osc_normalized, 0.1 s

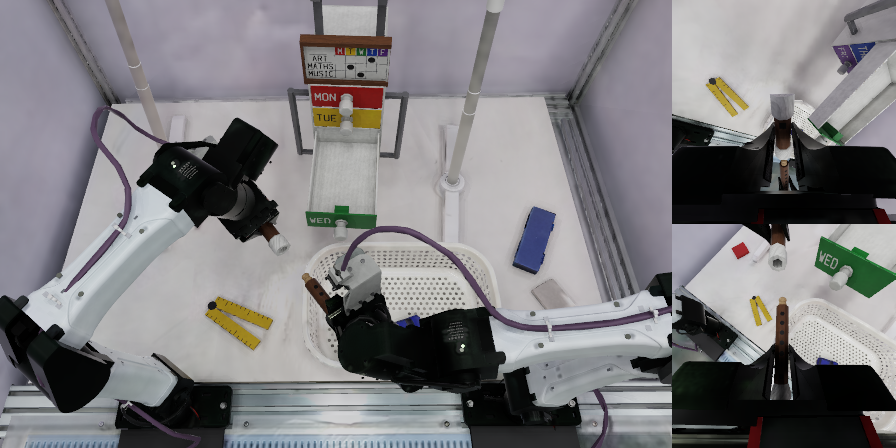R 95 13 220, 69 56 -47, 59 -80 -9, 20. L 249 135 239, 47 -2 -88, 55 -78 31, 23. Camera -175 0 944, 51 2 -86, 0 -100 -2

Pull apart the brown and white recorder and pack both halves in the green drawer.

[0.017, -0.088, 0.016, -0.031, 0.009, -0.013, 1.00, 0.033, -0.032, 0.065, -0.043, -0.037, -0.042, 1.00]
